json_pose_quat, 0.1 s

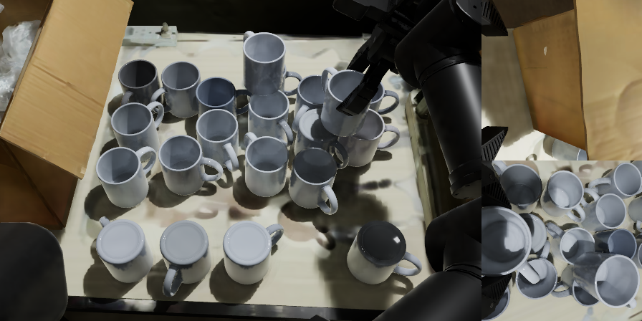R 576 -384 184, 8 33 -94, 96 -26 -1, 83. L 265 336 137, 78 -24 -58, -28 -96 3, 108. Camera -2 -200 862, 54 1 -84, 1 -100 -1
{"right": {"position": [0.576, -0.384, 0.184], "rotation": [0.108, -0.784, -0.597, -0.133], "gripper": 0.083}, "left": {"position": [0.265, 0.336, 0.137], "rotation": [0.075, 0.881, -0.118, 0.451], "gripper": 0.108}}

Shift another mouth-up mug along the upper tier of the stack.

{"right": {"position": [0.562, -0.336, 0.196], "rotation": [0.108, -0.780, -0.601, -0.138], "gripper": 0.070}}
